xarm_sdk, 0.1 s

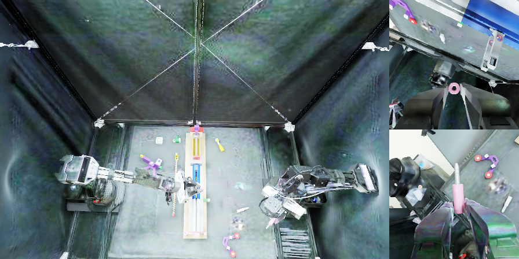R -129 -309 326, -62 16 -77, 64 67 -37, 12. L 1 -26 187, -1 -85 -53, 91 21 -35, 16. Camera -208 17 1216, 45 -1 -89, 2 -100 2
right.set_servo_cartesian([-129.2, -309.2, 326.1, -154.3, -31.3, 122.5])
right.set_gripper_position(168)
left.set_servo_cartesian([1.3, -26.2, 186.6, -146.5, 50.5, 130.0])
left.set_gripper_position(231)

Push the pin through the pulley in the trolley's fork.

right.set_servo_cartesian([-129.1, -291.7, 336.7, -150.5, -31.3, 113.5])
right.set_gripper_position(0)
left.set_servo_cartesian([12.4, -18.0, 174.2, -155.1, 53.7, 119.9])
left.set_gripper_position(0)
